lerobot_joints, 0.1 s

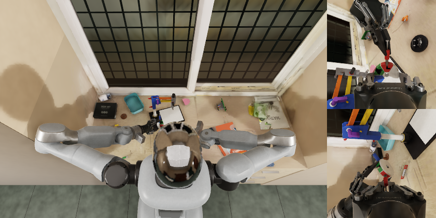R joints 0 29 -79 128 148 8 3, 343 40 211, 37 83 -42, -18 -38 -91, 10. L joints 139 21 -60 -131 0 13 -6, 385 74 191, 50 -66 -57, -55 27 -79, 60. Camera -151 26 1309, 50 2 -86, 0 -100 -2
{"right_j1.pos": -0.3, "right_j2.pos": 29.2, "right_j3.pos": -79.1, "right_j4.pos": 128.0, "right_j5.pos": 147.7, "right_j6.pos": 8.0, "right_j7.pos": 2.8, "right_grip.pos": 10, "left_j1.pos": 139.5, "left_j2.pos": 20.8, "left_j3.pos": -59.6, "left_j4.pos": -131.0, "left_j5.pos": 0.0, "left_j6.pos": 13.2, "left_j7.pos": -5.7, "left_grip.pos": 59}

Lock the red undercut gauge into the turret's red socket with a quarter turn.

{"right_j1.pos": -0.2, "right_j2.pos": 29.7, "right_j3.pos": -78.9, "right_j4.pos": 127.6, "right_j5.pos": 147.9, "right_j6.pos": 7.9, "right_j7.pos": 3.0, "right_grip.pos": 0, "left_j1.pos": 139.5, "left_j2.pos": 20.8, "left_j3.pos": -59.6, "left_j4.pos": -131.0, "left_j5.pos": 0.0, "left_j6.pos": 13.2, "left_j7.pos": -5.7, "left_grip.pos": 18}
